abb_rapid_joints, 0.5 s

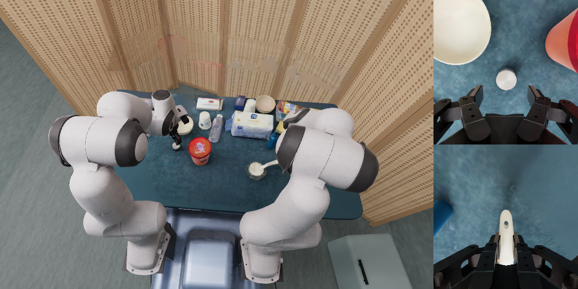R joints 1 5 -24 -144 22 132 -16, 383 -368 100, -12 32 -94, -93 -36 0, 16. L joints 6 5 -12 -145 0 151 0, 459 195 103, 1 -2 -100, -78 -63 0, 62. Camera -160 -39 1131, 50 1 -86, 6 -100 2
T_ROB_R: MoveAbsJ [0.6,5.0,-23.6,-144.1,22.1,132.2,-16.3], vmax, fine, tool0;
T_ROB_R: g_MoveTo 15.5;
T_ROB_L: MoveAbsJ [6.0,5.1,-12.4,-145.2,0.1,150.9,-0.1], vmax, fine, tool0;
T_ROB_L: g_MoveTo 62.0;

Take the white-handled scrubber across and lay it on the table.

T_ROB_R: MoveAbsJ [-1.3,12.0,-23.7,-141.0,26.0,134.1,-22.3], vmax, fine, tool0;
T_ROB_R: g_MoveTo 0.2;
T_ROB_L: MoveAbsJ [5.3,8.1,-11.6,-144.8,2.5,152.8,-3.0], vmax, fine, tool0;
